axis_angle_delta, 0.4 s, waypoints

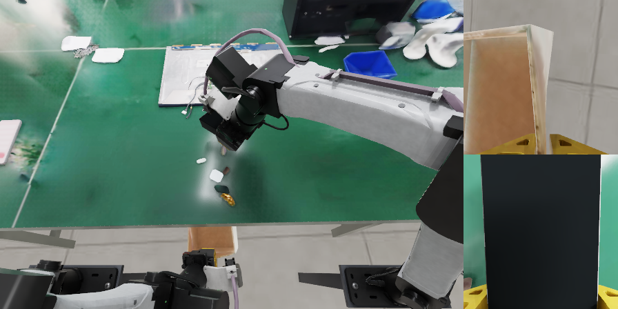R 336 -11 90, 27 21 -94, 80 -59 10, 48. L 59 49 -68, 49 -33 -81, -87 -13 -47, 4. Camera 28 -9 563, 46 1 -89, 0 -100 -1

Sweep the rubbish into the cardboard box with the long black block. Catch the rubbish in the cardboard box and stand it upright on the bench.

right position: 5.9 2.0 -2.2; rotation: 0.02 0.07 1.00 36.5; gripper: 0.4
left position: 0.0 0.0 0.1; rotation: -0.94 0.05 0.34 0.2; gripper: 0.0
